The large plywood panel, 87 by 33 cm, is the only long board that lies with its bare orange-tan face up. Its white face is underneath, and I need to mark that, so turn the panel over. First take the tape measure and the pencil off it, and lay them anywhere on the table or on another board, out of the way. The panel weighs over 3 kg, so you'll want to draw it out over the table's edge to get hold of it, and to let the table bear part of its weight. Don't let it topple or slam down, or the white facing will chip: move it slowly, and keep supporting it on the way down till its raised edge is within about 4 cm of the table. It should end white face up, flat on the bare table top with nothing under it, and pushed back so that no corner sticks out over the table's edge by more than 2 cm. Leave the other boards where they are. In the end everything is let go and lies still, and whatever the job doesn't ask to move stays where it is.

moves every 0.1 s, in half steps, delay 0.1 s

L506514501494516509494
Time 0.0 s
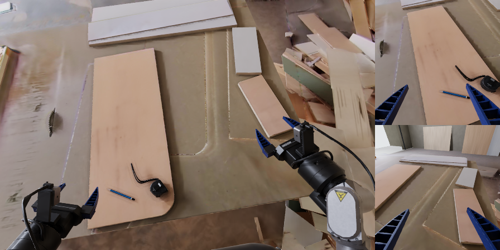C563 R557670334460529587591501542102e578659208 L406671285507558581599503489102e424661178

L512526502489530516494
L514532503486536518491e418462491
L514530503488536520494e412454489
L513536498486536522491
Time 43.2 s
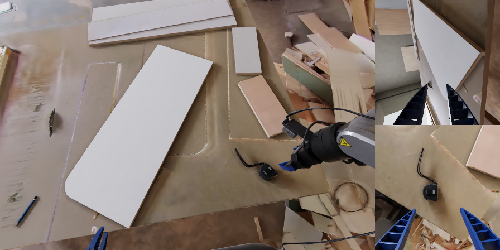C563 R572686311479596517575505566079e615587248 L419695255499540592500592460033e384616172

hold
hold
hold
hold
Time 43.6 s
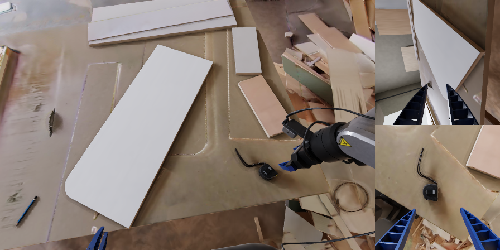C563 R572686311479596517575505566079e615587248 L419695255499540591500592460033e384616172

hold
hold
hold
hold
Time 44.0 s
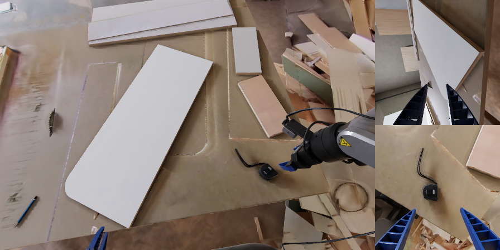C563 R572686311479596517575505566079e615587248 L419695255499540591501591460033e384616172

hold
hold
hold
hold
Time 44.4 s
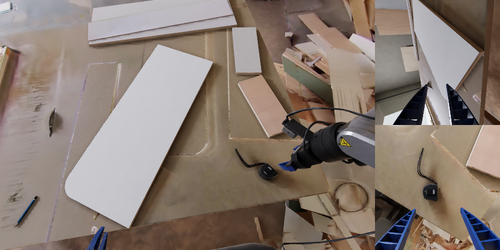C563 R572686311479596517575505566079e615587248 L419695255499541591501591459033e384616172

done
